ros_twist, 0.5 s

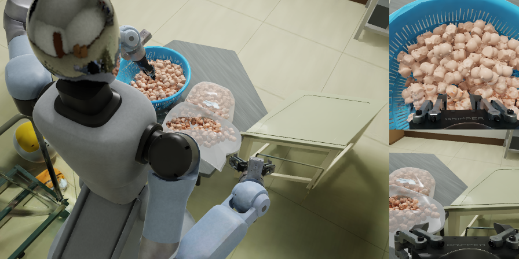R 296 -339 213, 79 20 -59, 25 -97 1, 103. L 541 225 99, 29 -8 -95, -25 -97 0, 37. Camera -345 -422 1263, 51 24 -82, 45 -89 1

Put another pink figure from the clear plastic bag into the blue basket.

right_twist: {linear: {x: 0.000, y: 0.000, z: 0.000}, angular: {x: 0.00, y: 0.00, z: 0.00}}
right_gripper: {position: 0.103}
left_twist: {linear: {x: -0.013, y: -0.045, z: 0.057}, angular: {x: 0.01, y: 0.00, z: -0.04}}
left_gripper: {position: 0.038}
